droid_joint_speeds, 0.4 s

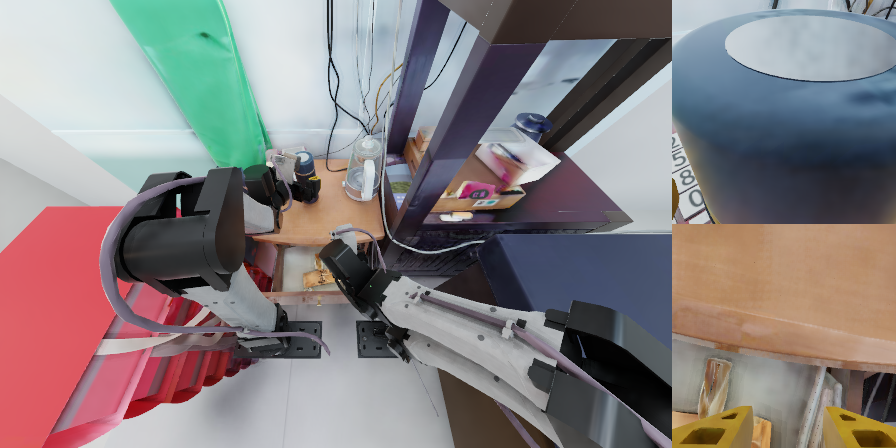R joints 48 63 13 2 26 23, 222 -11 397, 72 15 -68, 23 -97 3, 30. L joints 7 103 37 52 32 6, 450 114 482, 88 -43 -22, -44 -90 2, 93. Camera 0 5 914, 52 0 -85, 0 -100 -1

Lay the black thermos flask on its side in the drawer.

[-0.51, -0.51, 0.37, -0.69, -0.60, -0.53, 0.67, 0.00, 0.01, 0.00, 0.01, 0.00, 0.00, 0.00]
